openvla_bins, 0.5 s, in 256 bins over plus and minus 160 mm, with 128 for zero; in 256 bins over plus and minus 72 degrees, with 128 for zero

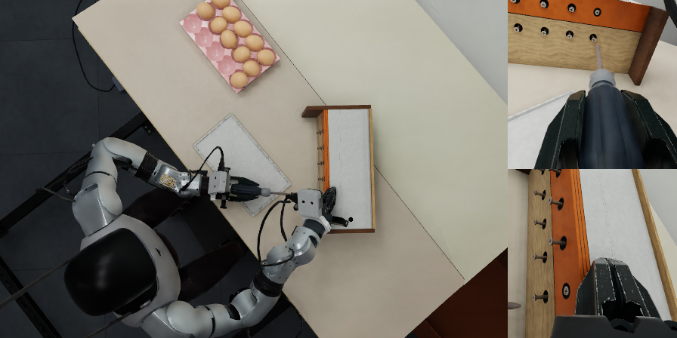R 182 51 1090, 47 -72 52, 81 11 -58, 0. L 1 53 1152, 99 9 5, -8 98 -20, 26. Camera 1221, 0 -4 -100

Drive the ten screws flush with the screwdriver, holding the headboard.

128 128 128 127 128 129 0 130 128 128 46 119 123 0
